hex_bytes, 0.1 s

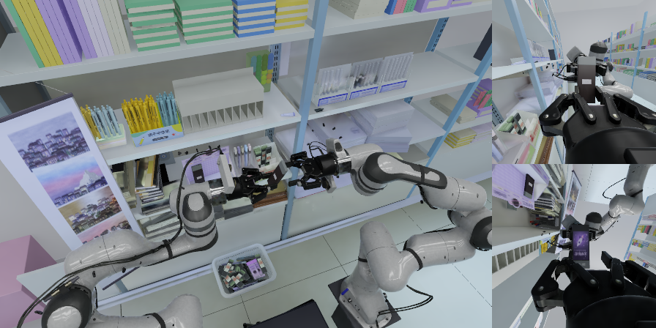R 133 726 681, -96 5 -27, 27 12 -95, 71. L 88 761 687, 96 0 27, 27 12 -96, 44. Camera 1011, 0 70 71, 100 0 0

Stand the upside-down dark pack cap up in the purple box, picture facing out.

80080080080080080030C800800800800800800F5F
